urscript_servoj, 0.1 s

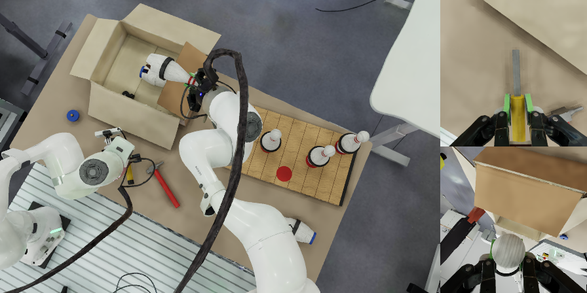R joints -13 32 55 -92 1 153 109, 664 66 251, 32 66 -67, -91 2 -42, 26. L joints -23 -17 -14 -153 13 140 -84, 362 190 45, 18 12 -98, 64 -77 2, 20. Camera 372 -188 1262, 15 9 -99, 44 -90 -1
servoj([-0.2228, 0.5635, 0.9650, -1.6042, 0.0137, 2.6757, 1.9014]) # right
rq_move(173) # right
servoj([-0.3991, -0.3008, -0.2402, -2.6662, 0.2230, 2.4473, -1.4588]) # left
rq_move(193) # left

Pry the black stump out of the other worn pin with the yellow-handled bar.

rq_move(255) # right
servoj([-0.3755, -0.2586, -0.2794, -2.6700, 0.2812, 2.4665, -1.5230]) # left
rq_move(254) # left
